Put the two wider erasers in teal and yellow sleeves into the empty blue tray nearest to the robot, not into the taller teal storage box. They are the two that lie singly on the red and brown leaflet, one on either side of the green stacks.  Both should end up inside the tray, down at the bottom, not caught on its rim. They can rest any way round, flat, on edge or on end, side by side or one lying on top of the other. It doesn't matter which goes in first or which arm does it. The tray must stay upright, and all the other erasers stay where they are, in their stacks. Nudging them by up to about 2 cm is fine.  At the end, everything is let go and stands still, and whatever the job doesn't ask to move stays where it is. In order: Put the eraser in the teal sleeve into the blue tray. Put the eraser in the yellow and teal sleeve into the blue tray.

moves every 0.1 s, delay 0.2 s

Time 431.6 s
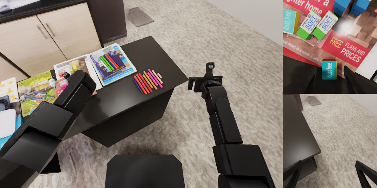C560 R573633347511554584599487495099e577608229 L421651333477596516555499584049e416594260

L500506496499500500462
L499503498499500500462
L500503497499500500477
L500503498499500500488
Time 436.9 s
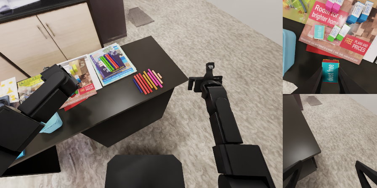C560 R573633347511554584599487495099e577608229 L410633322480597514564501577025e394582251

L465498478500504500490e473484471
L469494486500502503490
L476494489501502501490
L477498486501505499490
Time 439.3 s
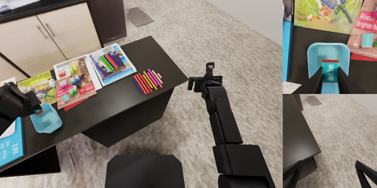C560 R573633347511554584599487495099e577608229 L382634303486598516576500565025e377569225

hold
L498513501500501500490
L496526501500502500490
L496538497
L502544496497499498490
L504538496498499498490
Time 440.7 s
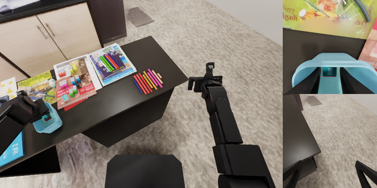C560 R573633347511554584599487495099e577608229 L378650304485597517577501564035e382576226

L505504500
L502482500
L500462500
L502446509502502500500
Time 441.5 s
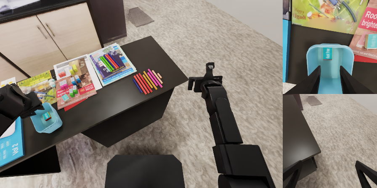C560 R573633347511554584599487495099e577608229 L382631309488598514576500565038e378570231

L516501530498499498500
L513502530498498499500
L512500531499498499500e509497536
L510513526498498499500e511500532
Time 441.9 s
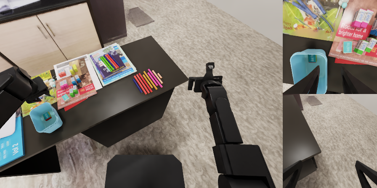C560 R573633347511554584599487495099e577608229 L388630321490599513575499566039e380570243

L505522520497498501500
L506527513497497499500
L504525506
L497519501
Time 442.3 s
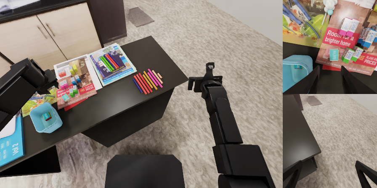C560 R573633347511554584599487495099e577608229 L393636330492599510573499568039e385571253

L495516498
L498515497
L500513497
L500512497
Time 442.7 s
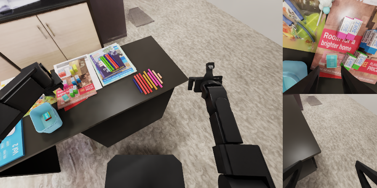C560 R573633347511554584599487495099e577608229 L392641331491599510573500568039e388574255

L499512496
L500512495
L500512495
L500511494
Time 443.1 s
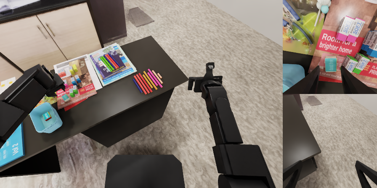C560 R573633347511554584599487495099e577608229 L392644332491599511573500568039e390575256

L500509494
L500506494
L500505495
L500505495
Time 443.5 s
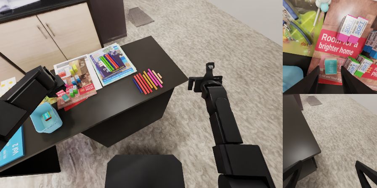C560 R573633347511554584599487495099e577608229 L392646331491599510573500568039e390576256

L500505495
L500504496
L500502498
L500501500
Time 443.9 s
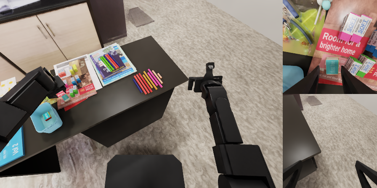C560 R573633347511554584599487495099e577608229 L392647330491599510573500569039e390576255

hold
L501504500
L502508501
L502510500
L501510500
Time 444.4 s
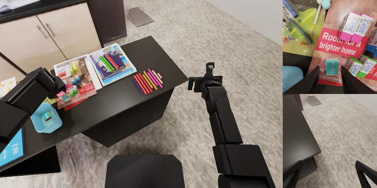C560 R573633347511554584599487495099e577608229 L392648331491599510573500568039e391577255

L499507500
L499507500
L499507500
L500505500
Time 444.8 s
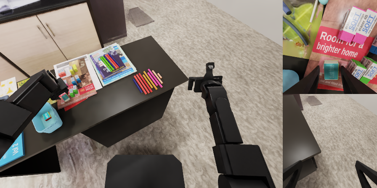C560 R573633347511554584599487495099e577608229 L393652331491599510573500568039e392578256

L499504500
L499503500
L500502500
hold
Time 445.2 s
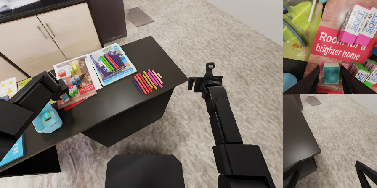C560 R573633347511554584599487495099e577608229 L392653331491599510573500569039e393579256

hold
hold
L500500501500500500473
L500500501500500500473
L500500501500500500486
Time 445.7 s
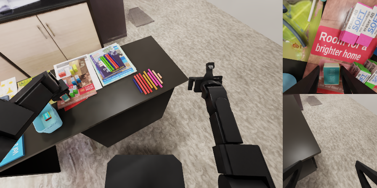C560 R573633347511554584599487495099e577608229 L393654330491599510573500569026e393579256

L500500501500500500489
L500500501500500500489
L500499501500500500489
L500483500
L500466500
L497449497504503503490
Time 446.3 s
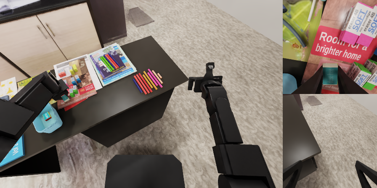C560 R573633347511554584599487495099e577608229 L393653329493599507572500570025e392578255

L490443491505505505490
L492461478504506504490
L494481468503505504490
L497491464502504502490
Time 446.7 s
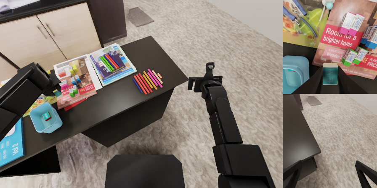C560 R573633347511554584599487495099e577608229 L391635324490599511573500568025e384572248

L496492467503504502490
L492492469503503502490
L493495469502503502490
L497495479502503502490
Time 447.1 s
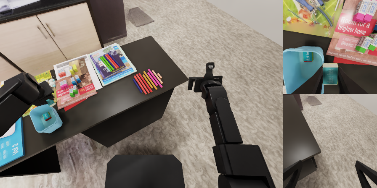C560 R573633347511554584599487495099e577608229 L389635310488598513575500566025e379570236

L498494484502502501490
L498494486502502501490
L496496484
L497495487
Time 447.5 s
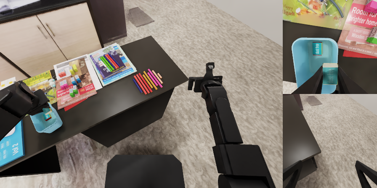C560 R573633347511554584599487495099e577608229 L388636303488598515576500565025e377569228

L497494491
L497494492502502502490
L497495493501502502490
L499495492
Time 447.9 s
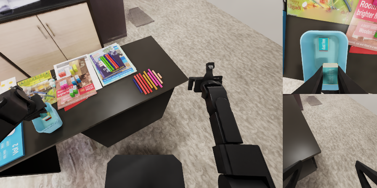C560 R573633347511554584599487495099e577608229 L387636299487598516576500565025e376568224

L498494493
L498495494
L498495497
L500494500
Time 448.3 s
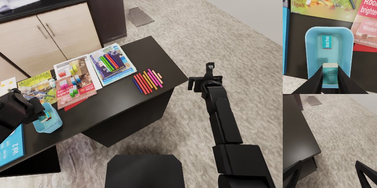C560 R573633347511554584599487495099e577608229 L386636296487598515576501565025e376567222

L500494500
L499495500
L499495500
L499496500
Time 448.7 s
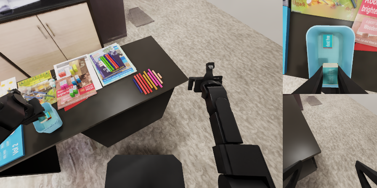C560 R573633347511554584599487495099e577608229 L386635296486598515576501565025e375567221

L500498500
hold
hold
hold
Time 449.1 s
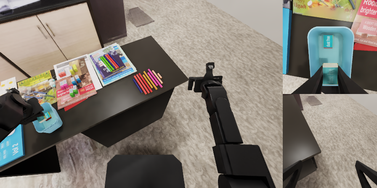C560 R573633347511554584599487495099e577608229 L386635296486598516577501564025e375567221

hold
L501512500
L502524499
L502537496
L504543495
L502537494498498499490
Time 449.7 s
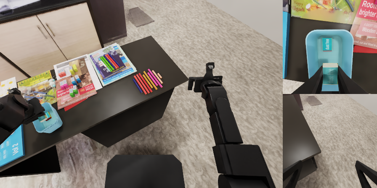C560 R573633347511554584599487495099e577608229 L386639298486597519578499563025e377569221

L500529496
L500519497
L500513497
L502508499499500500514
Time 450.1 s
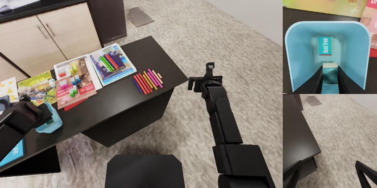C560 R573633347511554584599487495099e577608229 L386649297486597518577499564025e380574221

L502507499499500500512
L503506499499500500508
L503506499
L503506499
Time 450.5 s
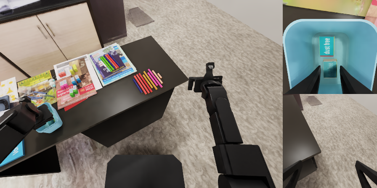C560 R573633347511554584599487495099e577608229 L386650296486597518577499564035e380575221

L503506499
L502485499
L501463500
L501444504502502501500
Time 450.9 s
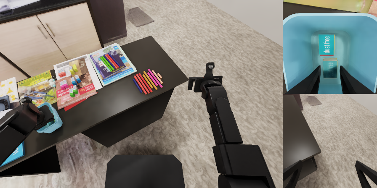C560 R573633347511554584599487495099e577608229 L388649295487598514576500565035e379572221

L500438502503502501500
L508445490503503500500
L516452479502503500500
L515473484501503499500
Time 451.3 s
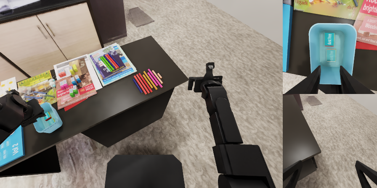C560 R573633347511554584599487495099e577608229 L388628292485598515575501566035e374564219

L509487498502503499500
L502496501
L502498500
L501498500
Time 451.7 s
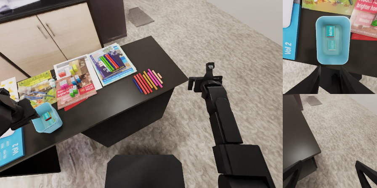C560 R573633347511554584599487495099e577608229 L390624289486598516577500564035e372560217

L501497500
L501498500
hold
hold
hold
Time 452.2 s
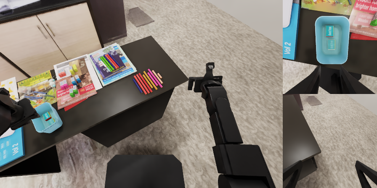C560 R573633347511554584599487495099e577608229 L391623289486598517577500564035e372560217

hold
hold
hold
hold
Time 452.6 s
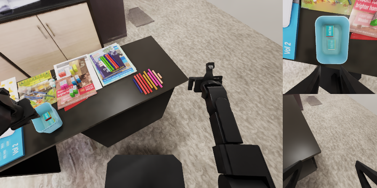C560 R573633347511554584599487495099e577608229 L390623289486598517577500564035e372560217

hold
hold
hold
hold
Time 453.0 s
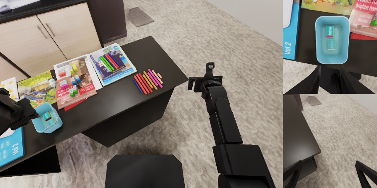C560 R573633347511554584599487495099e577608229 L390623289486598517577500564035e372560217

hold
hold
hold
hold
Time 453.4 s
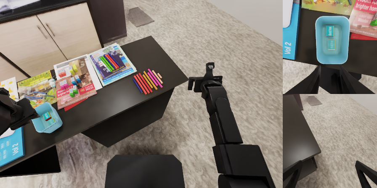C560 R573633347511554584599487495099e577608229 L390623289486598517577500564035e372560217

done
